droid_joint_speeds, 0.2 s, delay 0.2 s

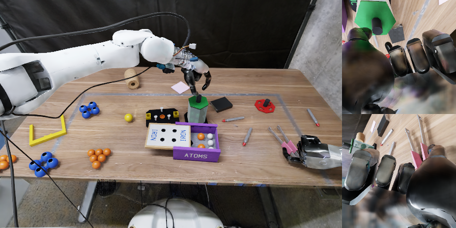R joints -69 -80 -26 -71 -123 -26 -63, 419 -440 32, 86 13 -50, 22 -97 12, 46, tips -26 -133 242, -24 -192 243, -3 -138 146, 20 -138 142, 36 -148 131. L joints -12 31 79 -81 18 -11 -27, 581 -80 176, -11 -13 -98, 78 -63 -1, 35, tips -30 145 230, -31 187 230, -6 148 137, 11 154 131, 27 162 117. Camera 30 23 631, 68 1 -73, 1 -100 -1

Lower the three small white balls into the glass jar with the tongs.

[0.11, 0.04, -0.15, 0.05, -0.02, -0.05, 0.02, 0.48, 0.000, 0.000, 0.000, 0.000, 0.000, 0.000, 0.000, 0.000, 0.000, 0.000, 0.000, 0.000, 0.000, 0.000, 0.000, 0.00, 0.00, 0.00, 0.00, 0.00, 0.00, 0.00, 0.61, 0.000, 0.000, 0.000, 0.000, 0.000, 0.000, 0.000, 0.000, 0.000, 0.000, 0.000, 0.000, 0.000, 0.000, 0.000]
